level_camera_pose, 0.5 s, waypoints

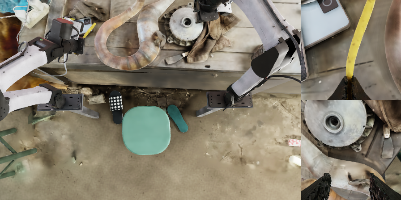R 179 682 464, -18 97 17, 16 20 -97, 44. L -322 824 430, 14 83 55, 96 1 -26, 6. Camera 904, -1 98 19, 100 1 0
R545670366482597517516520403044 L419706358514583555596501474006

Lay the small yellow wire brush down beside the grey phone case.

R545670366482597517516520403045 L419717357517580557596500471000
